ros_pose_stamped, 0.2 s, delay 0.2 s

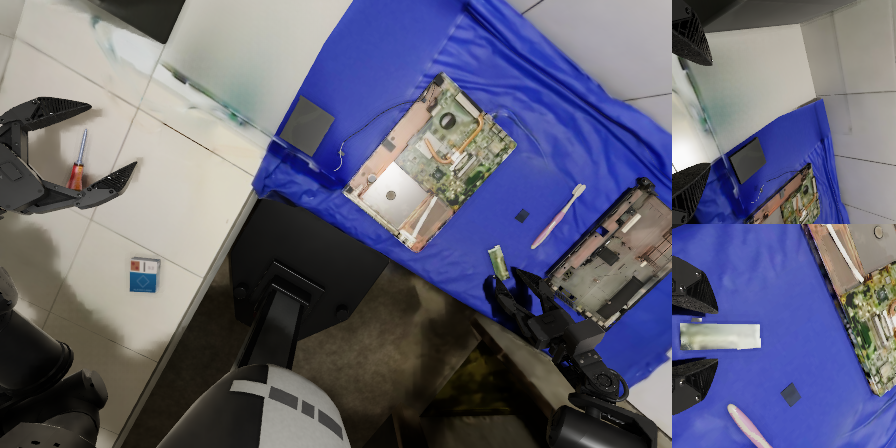R 401 -363 46, 29 41 -86, 82 -57 0, 46. L 275 436 239, 75 -33 -58, -41 -91 -1, 92. Camera 433 153 709, -21 -14 -97, 54 -84 0
right_pose: {position: {x: 0.4015, y: -0.3632, z: 0.0459}, orientation: {x: -0.856, y: -0.447, z: -0.231, w: 0.120}}
right_gripper: {position: 0.0462}
left_pose: {position: {x: 0.2748, y: 0.4357, z: 0.2390}, orientation: {x: 0.868, y: -0.188, z: 0.451, w: 0.091}}
left_gripper: {position: 0.0924}

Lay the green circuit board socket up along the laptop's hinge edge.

right_pose: {position: {x: 0.4020, y: -0.3637, z: 0.0380}, orientation: {x: -0.856, y: -0.447, z: -0.231, w: 0.119}}
right_gripper: {position: 0.0474}
